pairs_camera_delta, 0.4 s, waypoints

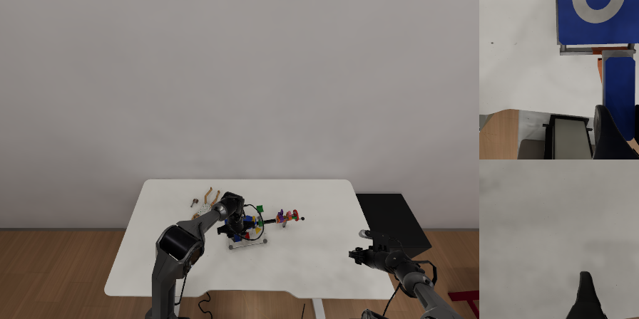R 449 355 794, 2 30 95, 98 17 -7, 42. L -9 319 871, 7 79 61, 99 -15 8, 21. Camera 1019, -2 -67 -75

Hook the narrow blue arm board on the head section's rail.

R: position x=+0 y=+0 z=+0 grip=+1 | L: position x=-1 y=+4 z=+5 rotation rx=+0.3 ry=-0.1 rz=-0.2 grip=-21
